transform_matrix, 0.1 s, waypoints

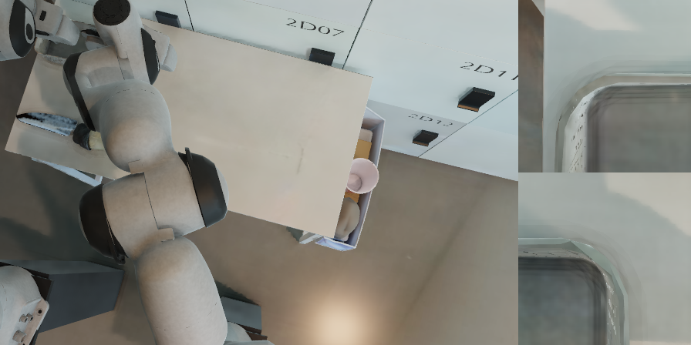R 595 117 45, 0 5 -100, 1 -100 -5, 31. L 599 340 45, 0 -6 -100, -1 -100 6, 32. Camera 209 -278 1346, 15 4 -99, 25 -97 0
right matrix: 1.000 0.008 -0.002 0.595 0.008 -0.999 0.050 0.117 -0.002 -0.050 -0.999 0.045; gripper: 0.031
left matrix: 1.000 -0.013 -0.005 0.599 -0.014 -0.998 -0.060 0.340 -0.004 0.060 -0.998 0.045; gripper: 0.032

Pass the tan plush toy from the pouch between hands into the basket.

right matrix: 1.000 -0.005 -0.003 0.597 -0.005 -0.998 0.056 0.109 -0.003 -0.056 -0.998 0.046; gripper: 0.030
left matrix: 1.000 -0.003 -0.001 0.597 -0.003 -0.999 -0.049 0.347 -0.001 0.049 -0.999 0.047; gripper: 0.030
